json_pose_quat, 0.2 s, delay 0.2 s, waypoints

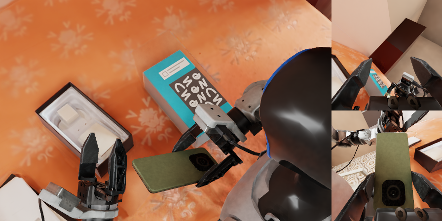R 155 44 109, 5 94 -35, 95 -15 -27, 73. L 248 141 204, 61 -65 45, -71 -20 68, 81. Camera 6 225 786, 34 -29 -89, -65 -76 0
{"right": {"position": [0.155, 0.044, 0.109], "rotation": [0.450, -0.673, -0.470, -0.351], "gripper": 0.073}, "left": {"position": [0.248, 0.141, 0.204], "rotation": [0.631, 0.526, 0.012, 0.571], "gripper": 0.081}}

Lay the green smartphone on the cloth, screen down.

{"right": {"position": [0.149, 0.059, 0.091], "rotation": [0.394, -0.683, -0.518, -0.331], "gripper": 0.032}, "left": {"position": [0.248, 0.142, 0.200], "rotation": [0.630, 0.534, 0.011, 0.563], "gripper": 0.082}}
